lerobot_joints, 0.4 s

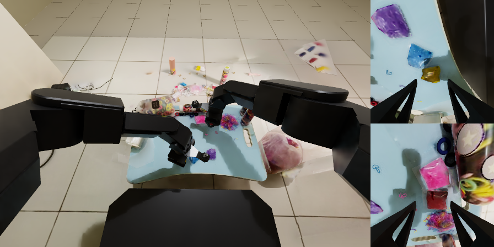R joints -56 10 90 -34 -45 40 46, 615 -106 30, 0 4 -100, 97 -23 -1, 71. L joints 54 -17 -105 80 37 -33 -55, 425 33 42, -1 -3 -100, -91 40 0, 64. Torso joints 268. Base. Camera 220 23 646, 52 0 -86, 1 -100 1
{"right_j1.pos": -55.9, "right_j2.pos": 9.6, "right_j3.pos": 90.1, "right_j4.pos": -33.9, "right_j5.pos": -45.1, "right_j6.pos": 40.0, "right_j7.pos": 46.5, "right_grip.pos": 71, "left_j1.pos": 53.6, "left_j2.pos": -16.8, "left_j3.pos": -104.8, "left_j4.pos": 79.7, "left_j5.pos": 36.5, "left_j6.pos": -32.7, "left_j7.pos": -54.7, "left_grip.pos": 64, "t1.pos": 267.7, "forward.pos": 0.0, "left.pos": 0.0, "turn_left.pos": 0.0}

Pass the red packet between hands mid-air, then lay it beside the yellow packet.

{"right_j1.pos": -55.9, "right_j2.pos": 9.6, "right_j3.pos": 90.1, "right_j4.pos": -33.9, "right_j5.pos": -45.1, "right_j6.pos": 40.0, "right_j7.pos": 46.5, "right_grip.pos": 73, "left_j1.pos": 53.8, "left_j2.pos": -17.1, "left_j3.pos": -104.7, "left_j4.pos": 80.3, "left_j5.pos": 36.8, "left_j6.pos": -32.7, "left_j7.pos": -54.9, "left_grip.pos": 65, "t1.pos": 267.7, "forward.pos": 0.0, "left.pos": 0.0, "turn_left.pos": 0.0}
